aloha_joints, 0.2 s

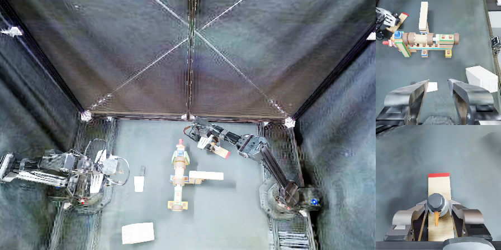R joints -37 44 -22 -6 103 -5, 256 -155 35, -26 -53 -81, -87 50 -5, 34. L joints -2 -48 24 2 77 -2, 1 254 332, 1 -59 -81, -100 0 -1, 29. Camera -220 6 1246, 44 0 -90, 3 -100 2
[-0.027, -0.837, 0.420, 0.029, 1.351, -0.040, 0.48, -0.646, 0.763, -0.389, -0.100, 1.801, -0.092, 0.55]

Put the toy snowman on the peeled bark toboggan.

[-0.027, -0.837, 0.420, 0.029, 1.351, -0.040, 0.49, -0.649, 0.788, -0.372, -0.101, 1.788, -0.086, 0.00]
